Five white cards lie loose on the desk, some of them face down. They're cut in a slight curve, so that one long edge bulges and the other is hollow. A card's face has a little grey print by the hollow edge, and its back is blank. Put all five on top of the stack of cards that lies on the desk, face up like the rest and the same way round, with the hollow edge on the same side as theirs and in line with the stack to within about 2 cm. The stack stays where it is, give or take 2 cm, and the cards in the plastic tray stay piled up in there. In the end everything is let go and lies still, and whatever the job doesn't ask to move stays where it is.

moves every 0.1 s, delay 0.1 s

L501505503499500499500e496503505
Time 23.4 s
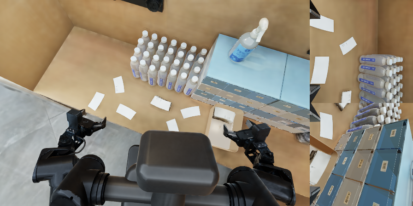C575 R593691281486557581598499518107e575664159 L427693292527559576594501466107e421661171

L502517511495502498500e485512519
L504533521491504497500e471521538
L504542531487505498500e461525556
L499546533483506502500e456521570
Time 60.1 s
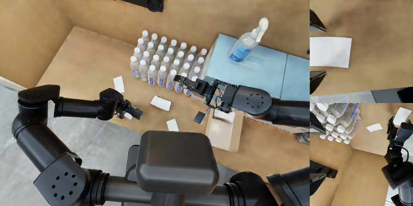C575 R521654318420532550458410491072e623587250 L453741304500600500451500413072e396633275

L500508500
L501506500
L501505499
L501504500
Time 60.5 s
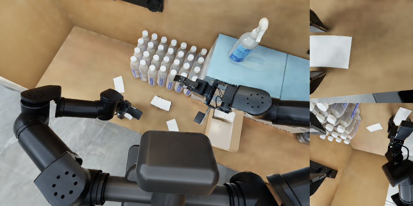C575 R521654318420532550458410491072e623587250 L452744304500600501452500413072e397634276

L501505500
L501504500
L501504499
L501503500499500499495
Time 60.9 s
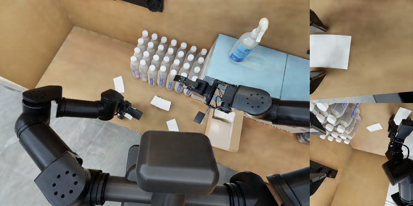C575 R521654318420532550458410491072e623587250 L452745304500600501451500413073e397635276

L501502499499500499494
L500502499500500500488
L499501498500500500489
L499498498500500500484
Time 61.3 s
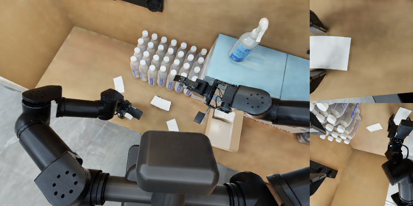C575 R521654318420532550458410491072e623587250 L453745304501600500452501413068e397635276

L499497498500501500488
L499497499500501500492
L499498500499500500494
L500490501500500500495
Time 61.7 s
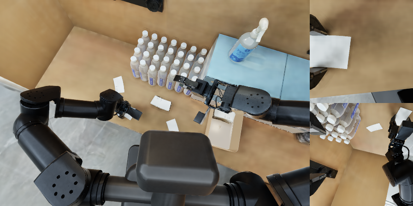C575 R521654318420532550458410491072e623587250 L452744303501600500451500413060e396634275

L500483501500500501495
L507477504502503496505
L514476507504507490500
L516474509505508488500
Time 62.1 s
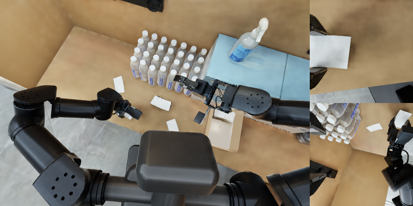C575 R521654318420532550458410491072e623587250 L454738304505600501448503415060e393631273

L516474509505507488500
L517473509505507488500
L516473509505508489500
L516473510505508489500
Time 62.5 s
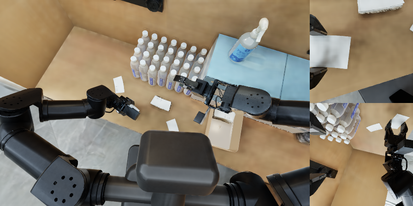C575 R521654318420532550458410491072e623587250 L461728306522597505440517422060e388627268

L516473510505508488500
L516474510505508488500
L515474510506507489500
L515474510506507489500
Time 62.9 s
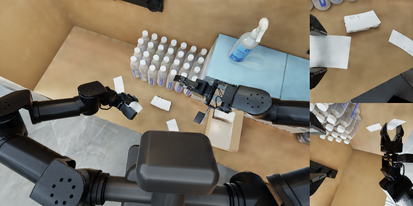C575 R521654318420532550458410491072e623587250 L468718308539592507436532431060e385624263

L515474509505507489500
L515474510505507489500
L515473510505508488500
L515473510505508488500
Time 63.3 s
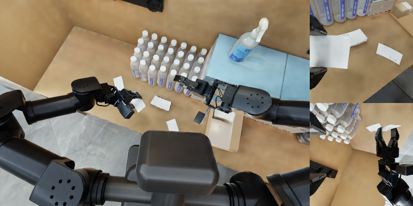C575 R521654318420532550458410491072e623587250 L476706310557582507435550442060e384623262

L514474511505507489500
L516474510505507489500
L517474509505508489500
L517474508504508489500
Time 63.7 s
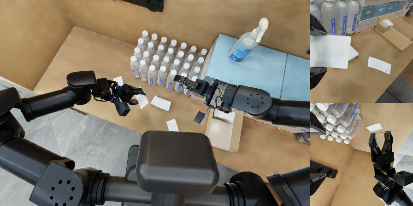C575 R521654318420532550458410491072e623587250 L482697312568573505438562451060e384622263

L516474509504508489500
L516474509505508488500
L517474509505508488500
L517475508505508489500
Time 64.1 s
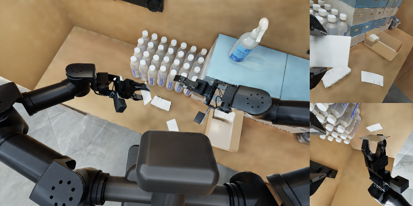C575 R521654318420532550458410491072e623587250 L489687315580560500445574462060e387621267

L517476508505508489500
L516476508504508489500
L516476507504508489500
L513481506504506491500
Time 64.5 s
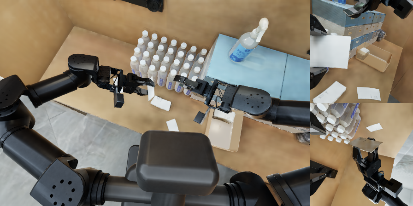C575 R521654318420532550458410491072e623587250 L495677317589546493454585473060e391621272

L510486505503505494500
L506493503501503497500
L504498502
L504501500
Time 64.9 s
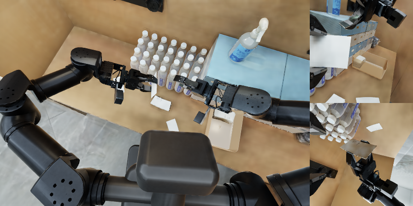C575 R521654318420532550458410491072e623587250 L499672318591539489459589478060e394622276

L505501500
L500500500
L500500500
hold
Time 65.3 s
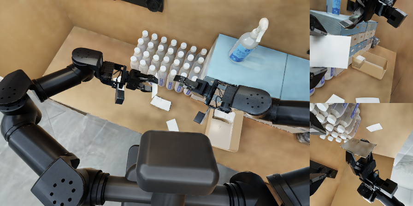C575 R521654318420532550458410491072e624588250 L499672318591539489459589478060e394622276

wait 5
R498501499499499503508 L502498501
R495502498498497506508 L503496501501501498500
R493504498496495511505 L506492502502502496500
R491506497494494514500 L507491502502503496500
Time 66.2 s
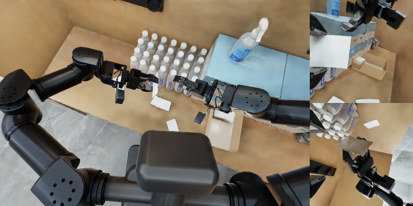C575 R520654317416527547465407491079e623589251 L500671319592537489461590479060e395622277

R490508497493494514500 L508490502502504496500
R489509496494494514500 L508490503502503495500
R489509496494493515500 L508490503502503495500
R489509495494493515500 L507491502501503496500
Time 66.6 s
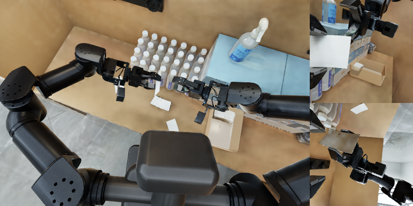C575 R515656314407509535489401496079e621596258 L504667320594531485467593484060e398623280

R489509496494494514500 L507490503502503496500
R489509495494493514500 L508490503502503495500
R489509496494493515500 L508490503502503495500
R488510496494493515500 L508490502502504495500
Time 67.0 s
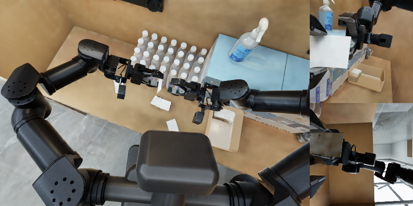C575 R511657313404490526511401503079e617603266 L507663321595525482473595488060e402623283

R490509496495494511500 L506492502501503496500
R492508497496496508500 L505494502501502498500
R496504499498498504500 L507499500
R497503499 L512501498
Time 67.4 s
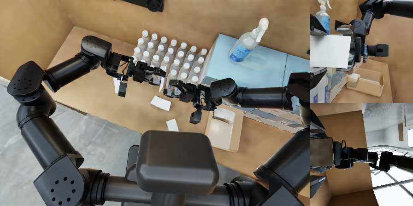C575 R508659312404480521523403509079e612609271 L509661321595522479476597490060e404624285

L514503497
L514503495
R500500500500500500491 L510502496
R500500500500500500491 L506501497
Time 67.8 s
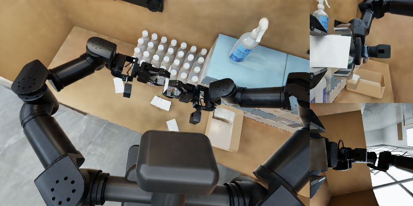C575 R508659312404479521523403510079e612609272 L514661321595521479476597491060e406624286

R500500500500500500477 L503501499
R500500500500500500482
R500500500500500500488
R500500500500500500495
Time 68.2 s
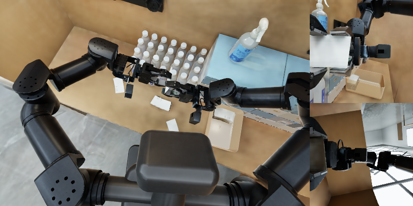C575 R508659312404479521523403510060e612610272 L515662320595521479476597491060e407624286

R500500500500500500495 L500500500500500500514
R500500500500500500495 L500500500500500500506
R500499500500500500505 L498498500500500500510
R501497500 L496495500500500500505
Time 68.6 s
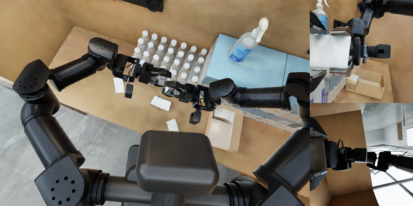C575 R508659312404479521523403510060e612609271 L515662320595521479476597490068e406624286

R506486499 L484481503
R510476498 L473468506
R512470499 L468462510
R512470499 L468463510
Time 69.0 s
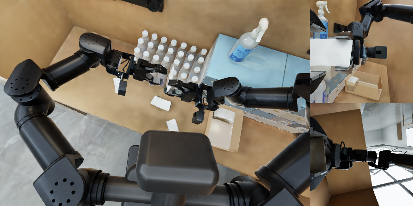C575 R510654311404480521523403510060e615607269 L508653321595521478476597490073e404621285

R507481499 L480478507
R503492500 L492492504
hold
hold
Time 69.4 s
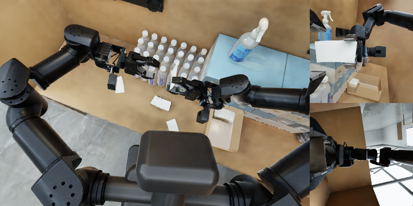C575 R512648311404479521523403510060e618603265 L502646323595521479476597490073e401617283

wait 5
R497505497500498498500e498501502
R489518488502492492500e493501508
R480536477504484484500e485502516
R476554467506477477500e477504523
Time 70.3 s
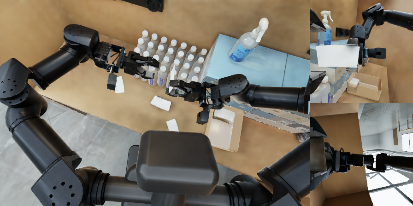C575 R510653307402488513514401510060e616603267 L502646323595521479476597490073e401617283

R479571460509472471500e470507528
R487584459513468466500e463509530
R499592464517466463500e457512531
R511594476521465462500e452516530
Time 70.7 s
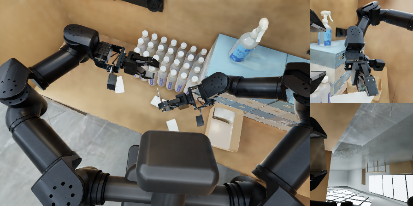C575 R504684291410534474467406490060e604606277 L502646323595521479476597490073e401617283

R520590492524466462500e449519527
R522580511527468465500e448521522
R520566528529470469500e448521518
R513551539529473473500e451521513
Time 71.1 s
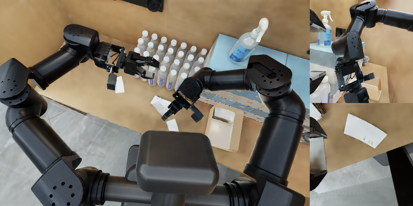C575 R517723293467589468442455432060e583613288 L502646323595521479476597490073e401617283

R504535543527477478500e455519508
R496522540523482484500e463517505
R492512532517487489500e472513502
R492506519510493494500e483508501
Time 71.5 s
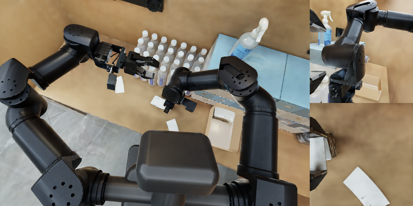C575 R519733309497600494456493411060e569618290 L502646323595521479476597490073e401617283

R494503507504497499500e493504500
R498501501
hold
hold
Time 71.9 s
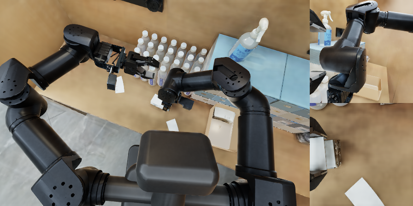C575 R518734312500600500460500409060e566620291 L502646323595521479476597490073e401617283

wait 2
R498505499
R498509499
R499509499
R499507499e503516498
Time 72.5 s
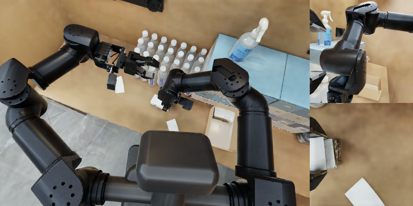C575 R517735312500600500460500408060e566622291 L502646323595521479476597490073e401617283

R499503500500500499514e506517498
R498502498499501500514
R498495499499501501511
R500489500
